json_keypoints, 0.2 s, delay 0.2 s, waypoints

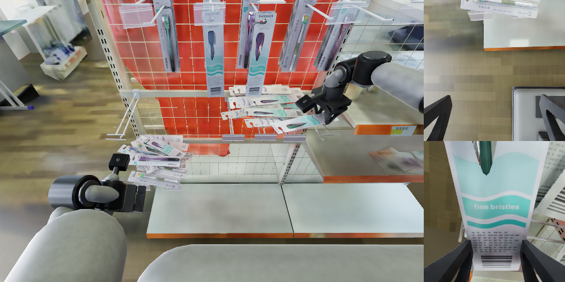R 611 -312 848, 5 -13 -99, 95 31 0, 46. L 360 309 755, 44 8 -89, 0 -100 -9, 89. Base. Camera 64 59 1297, 70 0 -72, 0 -100 0
{"right": {"points": [605.0, -295.8, 966.5, 579.6, -322.1, 847.6, 642.2, -301.7, 847.9]}, "left": {"points": [306.8, 299.0, 862.7, 359.7, 254.3, 750.5, 359.8, 363.1, 760.4]}, "base": [0.0, 0.0, 0.000]}

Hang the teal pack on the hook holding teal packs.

{"right": {"points": [603.0, -295.8, 966.5, 578.4, -321.8, 847.6, 639.3, -302.0, 847.9]}, "left": {"points": [307.7, 299.7, 862.8, 360.7, 254.3, 750.9, 360.4, 363.1, 759.9]}, "base": [0.1, 0.0, -0.001]}
